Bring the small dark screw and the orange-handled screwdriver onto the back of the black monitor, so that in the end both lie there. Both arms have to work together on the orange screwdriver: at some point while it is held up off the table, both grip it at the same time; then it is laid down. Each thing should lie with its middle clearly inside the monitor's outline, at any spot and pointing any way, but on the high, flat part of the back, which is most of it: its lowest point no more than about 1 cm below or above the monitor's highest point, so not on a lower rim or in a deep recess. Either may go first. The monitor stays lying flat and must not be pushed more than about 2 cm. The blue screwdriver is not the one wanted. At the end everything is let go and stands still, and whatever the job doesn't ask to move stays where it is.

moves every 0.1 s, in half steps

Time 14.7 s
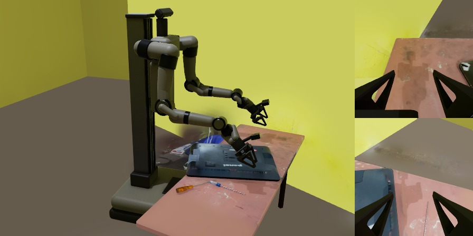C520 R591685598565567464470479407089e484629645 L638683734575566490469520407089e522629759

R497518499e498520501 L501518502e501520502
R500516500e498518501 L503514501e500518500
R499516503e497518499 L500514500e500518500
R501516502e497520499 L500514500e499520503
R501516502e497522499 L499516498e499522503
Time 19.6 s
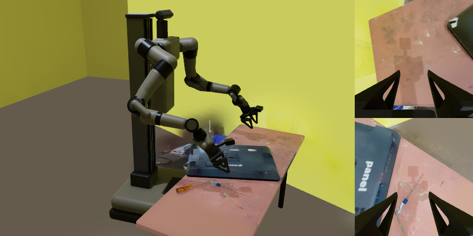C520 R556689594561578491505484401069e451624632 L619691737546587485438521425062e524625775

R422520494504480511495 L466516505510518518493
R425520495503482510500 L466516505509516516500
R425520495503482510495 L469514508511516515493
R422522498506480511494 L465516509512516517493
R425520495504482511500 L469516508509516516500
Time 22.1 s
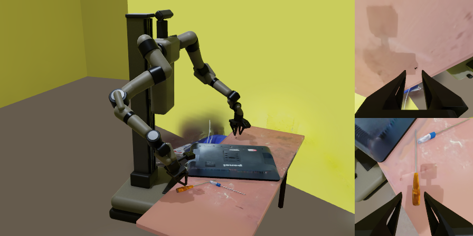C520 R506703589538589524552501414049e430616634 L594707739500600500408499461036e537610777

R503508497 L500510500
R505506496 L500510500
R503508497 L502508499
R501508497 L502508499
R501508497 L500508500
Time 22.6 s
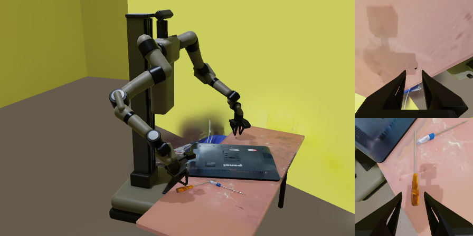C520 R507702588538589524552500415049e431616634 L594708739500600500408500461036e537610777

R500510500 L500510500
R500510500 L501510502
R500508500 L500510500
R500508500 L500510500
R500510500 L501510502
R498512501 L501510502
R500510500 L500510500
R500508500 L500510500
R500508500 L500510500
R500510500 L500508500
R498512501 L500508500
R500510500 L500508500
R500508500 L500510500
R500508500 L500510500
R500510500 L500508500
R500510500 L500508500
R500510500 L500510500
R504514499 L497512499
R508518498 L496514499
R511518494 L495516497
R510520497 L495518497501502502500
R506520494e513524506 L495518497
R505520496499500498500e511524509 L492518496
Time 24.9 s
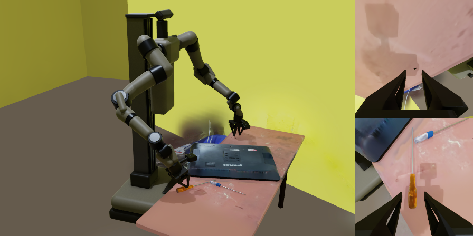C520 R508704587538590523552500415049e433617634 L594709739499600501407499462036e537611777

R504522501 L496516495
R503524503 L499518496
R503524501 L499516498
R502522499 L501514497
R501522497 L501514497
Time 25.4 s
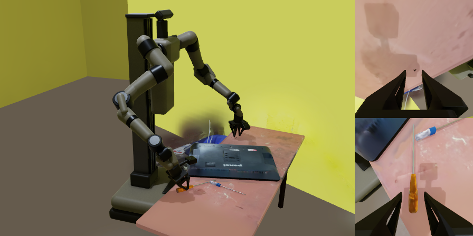C520 R508708588538589524552500415049e435619634 L594710739499600500407499463036e537611776

R501522497 L501514497
R504518499 L501516497
R504514499 L501516497
R504512499 L501516497
R502510499e505518509 L501516497
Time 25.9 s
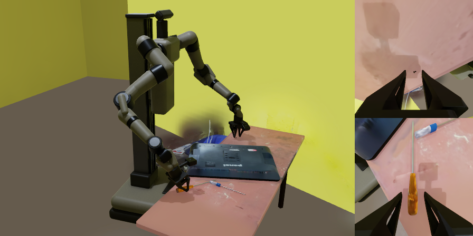C520 R508710587538589524552500415049e436619634 L594711739499600500407499463036e537611775

R503510501e505520509 L502516499
R501510502 L502516499
R501508497 L500516500
R503506497 L499516498
R502508499 L501516497
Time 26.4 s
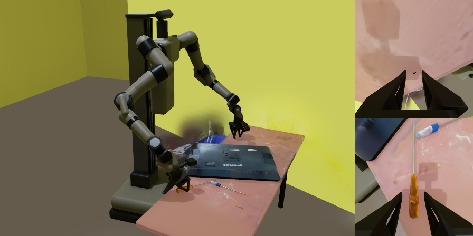C520 R508710588539589524552500415049e436621635 L594712738499600500407499463036e537612775

R500510500 L502518499
R500510500 L502516499
R499508498 L503516501
R498510501 L504516501
R498510501 L503516501
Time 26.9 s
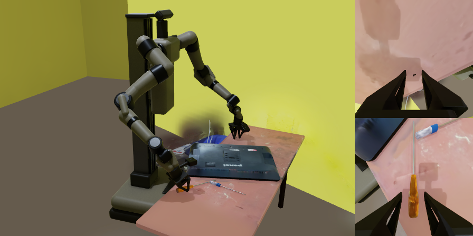C520 R509710588539589524552500415049e436621635 L594713738499600500407499463036e537612774

R500500500 L500500500
hold
L498504501
R496514506 L500510506
R494514506 L501510508
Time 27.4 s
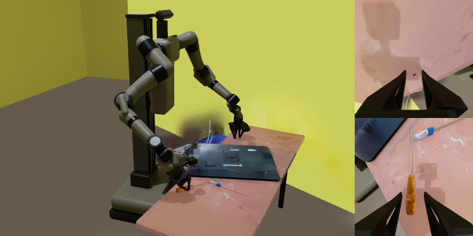C520 R509708587539589523552499415049e436620635 L594712738500600500407500464036e537612774

R495512504 L500510506e501502496
R497512503 L500510506e501502496
R501510502 L497510503
R503508501 L501510502
R502508499 L500510500
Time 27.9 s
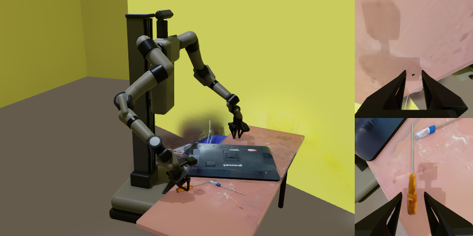C520 R509709587539589523552500415049e436620635 L593713738499600499407499463036e537612775

R502508499 L500510500
R500510500 L501508497
R500510500 L500508500
R499508498 L500510500
R499508498 L500510500
R500510500 L498510501
R497514505 L497508503
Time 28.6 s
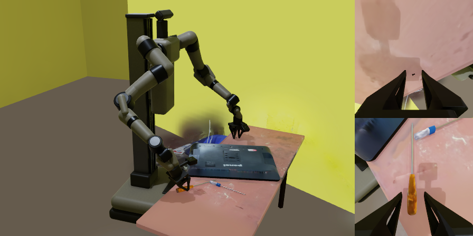C520 R509709587539589523552500415049e436620635 L593713738499600500407499463036e537612775

R494516506 L496508508
R490518507 L494510514
R490516507 L496510508
R497518505502502499500 L497510503501502502495
R501520502 L498512501501502502495
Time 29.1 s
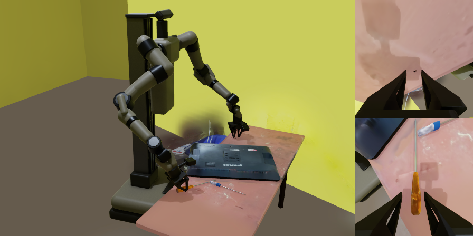C520 R507710589538589524552501414049e435621636 L593713740499600501407499463032e537611776

R504516499500502500492 L497514499500500500492
R504512499500500500492 L499514498498500501495
R508508498499500498460 L500512500498500501471
R505508496499500498460e504516507 L500510500500500500474
R501510497500500500473e502516508 L501510497500500500488
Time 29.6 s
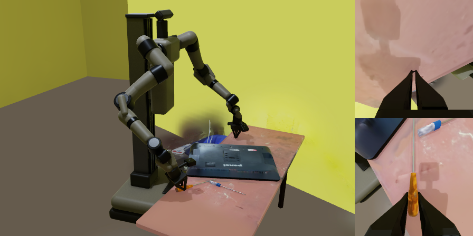C520 R507711589538589525552502414022e436621636 L592713740499600500407499463006e537611776

R502510499500500500479 L501510497500500500495
R501510497498500501479 L499510498500500500495
R501510497498500501479 L499510498500500500495
R500510500 L501508497
R500508500 L502508499
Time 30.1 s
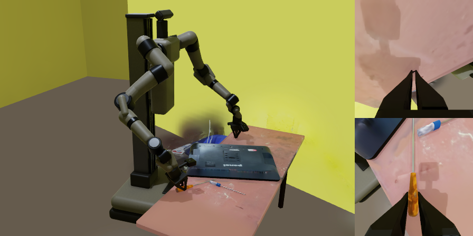C520 R507711589538589524552501414021e436621637 L593713740499600500407499463006e537611776

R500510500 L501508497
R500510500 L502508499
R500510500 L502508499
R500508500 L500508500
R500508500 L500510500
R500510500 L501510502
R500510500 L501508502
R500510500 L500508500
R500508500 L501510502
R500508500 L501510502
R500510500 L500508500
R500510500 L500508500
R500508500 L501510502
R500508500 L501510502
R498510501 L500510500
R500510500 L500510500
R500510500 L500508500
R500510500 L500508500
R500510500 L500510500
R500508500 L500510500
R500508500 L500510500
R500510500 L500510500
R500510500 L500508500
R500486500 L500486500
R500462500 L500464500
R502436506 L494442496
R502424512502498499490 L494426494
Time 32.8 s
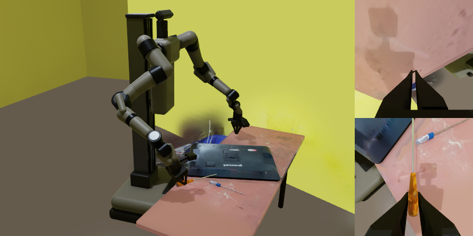C520 R508703588538590523551500414021e433621638 L593706740500600500407500463006e537609780

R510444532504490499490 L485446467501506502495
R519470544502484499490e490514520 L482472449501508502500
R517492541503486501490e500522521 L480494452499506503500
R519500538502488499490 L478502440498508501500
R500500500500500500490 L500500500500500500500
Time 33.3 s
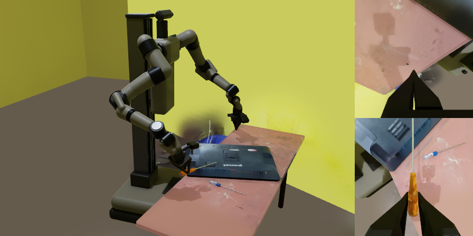C520 R511693595536590527559500419021e429621642 L590696731499600500406499466000e540605779

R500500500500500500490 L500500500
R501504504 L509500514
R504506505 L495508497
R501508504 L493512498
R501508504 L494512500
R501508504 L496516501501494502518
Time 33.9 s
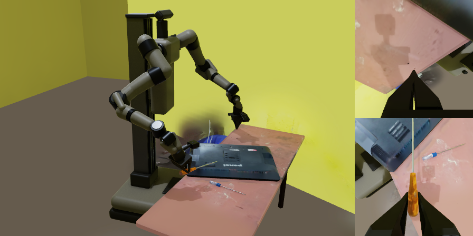C520 R511692595536590526559500420021e429621642 L591694731500600500406500466000e540605780

R501508504 L497518503501486502518
R501508502 L502520499500474500533
R501508502 L497528505500466500520
R501508502 L490534503499464503511
R500508500 L488534502499464503500
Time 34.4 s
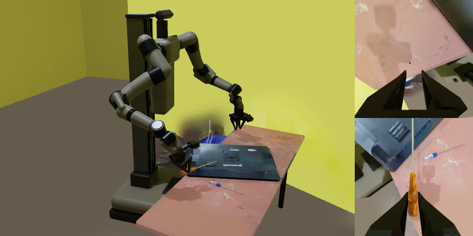C520 R511692596536590527559500420021e429621642 L593696733501600501418501443035e536613776

R498510501 L492532501499464503500
R498510501 L492532501499464503500
R498510501 L492532501499464503500
R500510500 L491530499499464503500
R500510500 L492530501499464503500
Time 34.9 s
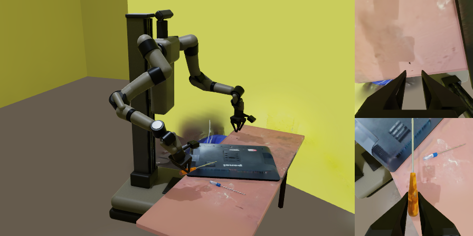C520 R511692596535590527559501420021e429621642 L594699735500600499440500420035e530623767

R500508500 L494530502498464501500e478542457
R499508498 L497530503500464500500
R500510500 L493530498499464503500
R500510500 L492530496499464503500
R500510500 L496528499501466502500
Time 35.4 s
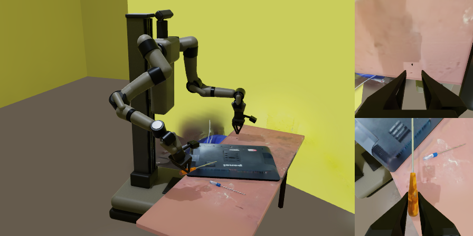C520 R511692596535590527559501420021e429621642 L595703738501600500469501405035e525630755

R500508500 L493524498499480503500
R500508500 L495522491498482501500
R500510500 L499522503500474500500
R500510500 L497522505503478501500
R500510500 L497520497500482500500
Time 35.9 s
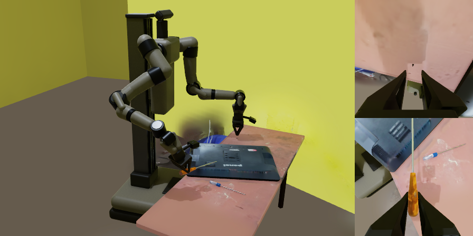C520 R511692596535590527559501420021e429621642 L594706738500600500486499401035e524631747

R500508500 L499518498500482500500
R500508500 L499516503502488499500
R500510500 L499514496
R500510500 L499512498
R500508500 L501510504
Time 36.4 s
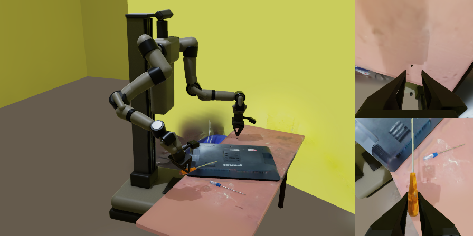C520 R511692596535590527559501420021e429621642 L594707738500600499494499400035e524631742

R500508500 L501510504
R500510500 L501510504
R500510500 L501510502
R500508500 L498510501
R500508500 L498510501
R500508500 L498510501
R500508500 L500510500
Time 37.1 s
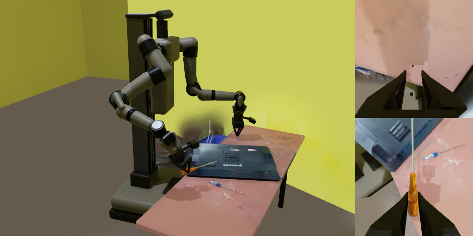C520 R511692596535590527560501420021e429621642 L594707738500600500494500400035e524631742

R501508497 L500510500
R499510498 L500510500
R499510498 L500508500
R500508500 L500508500
R500508500 L500510500
R499510498 L499510498
R500510500 L500508500
R502508499 L500508500
R502508499 L500510500
R500510500 L500510500
R500510500 L500508500
R500510500 L500508500
R500510500 L500510500
R501508502 L500510500
R501508502 L504514501
R500510500 L507518502
R499510498 L508520504498500501500
R500510500 L513514506
R501508502 L514512504
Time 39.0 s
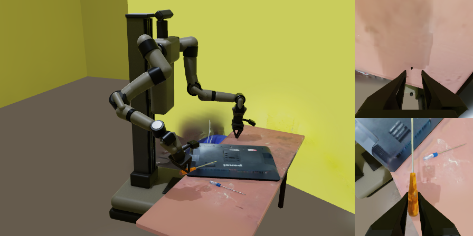C520 R511692596535590527560501420021e429621642 L593710738498600499494499400035e525631742

R500508500 L508516506
R500510500 L503516503
R500510500 L504514505
R500510500 L506512504
R500508500 L506514504
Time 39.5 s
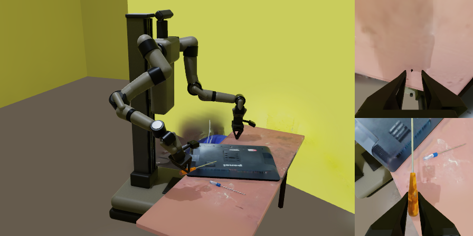C520 R511692596535590527560501420021e429621642 L593712738498600499494499400035e526630742

R500508500 L506512504
R500510500 L506512504
R500510500 L506512504
R500508500 L506512504
R500508500 L506512504
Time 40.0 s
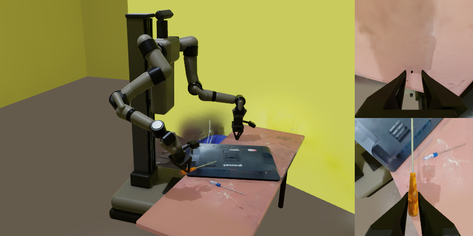C520 R511692596535590527560501420021e429621642 L593713738498600499494499400035e526630742

R500510500 L500500500
R500510500 L500500500500500500500
R500508500
R500508500 L500508500
R500510500 L498508501
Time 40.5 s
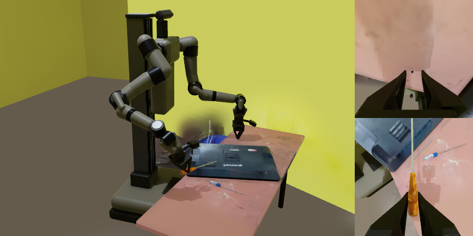C520 R511692596535590527560501420021e429621642 L595712738500600499494499400035e526630742

R500510500 L498508501e504498501
R500510500 L501508502e504498501
L500506500
hold
hold
